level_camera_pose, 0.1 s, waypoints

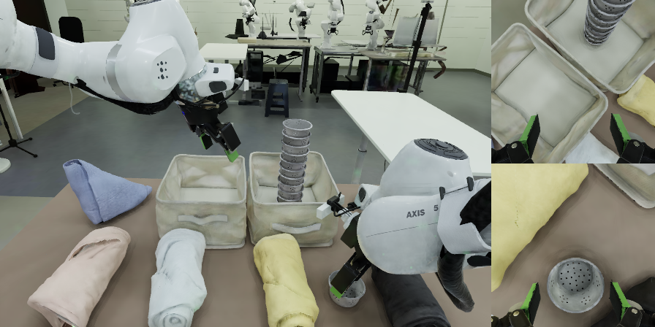R 219 515 440, -18 97 18, 73 1 69, 87. L -51 321 642, 30 91 28, 69 0 -73, 86. Camera 562, 1 48 88, 100 -2 0
R555629360482597518573501569087 L487580410530591528569500427086

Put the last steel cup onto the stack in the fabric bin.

R555629360482597518573500569087 L487580410531591528568500427087
